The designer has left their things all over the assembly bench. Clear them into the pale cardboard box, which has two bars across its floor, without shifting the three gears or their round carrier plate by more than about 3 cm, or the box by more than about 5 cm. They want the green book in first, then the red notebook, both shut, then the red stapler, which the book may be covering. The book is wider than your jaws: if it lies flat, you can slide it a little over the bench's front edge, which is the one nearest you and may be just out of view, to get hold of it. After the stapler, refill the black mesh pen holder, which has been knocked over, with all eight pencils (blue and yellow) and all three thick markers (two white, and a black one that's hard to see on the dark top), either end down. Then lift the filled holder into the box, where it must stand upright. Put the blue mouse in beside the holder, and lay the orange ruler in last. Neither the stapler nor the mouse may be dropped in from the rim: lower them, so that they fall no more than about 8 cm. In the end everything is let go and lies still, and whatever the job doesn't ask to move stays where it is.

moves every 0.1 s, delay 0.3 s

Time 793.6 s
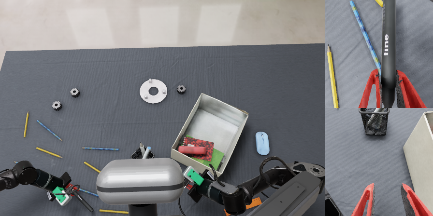C565 R522762301450576540562499579030 L413789296547587485428528437015

L589437551542537503490
L588432541542534502490
L583430528540530500490
L575434515535525499490
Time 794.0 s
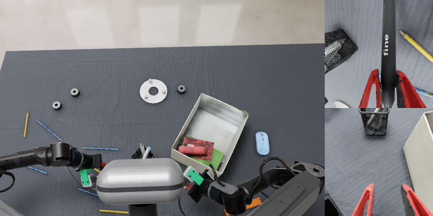C565 R522762301450576540562499579030 L441773321536593511407536501015

L562443505528520498490
L548456498521516498490
L530473496513510499490
L515488497506505499490
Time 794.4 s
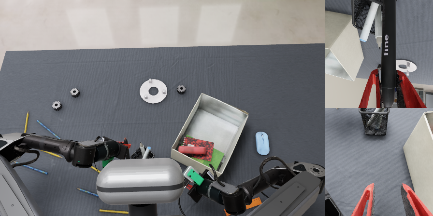C565 R522762301450576540562499579030 L468749333542580542415520548015

L507497498
L504500499
L503500498
L503500498
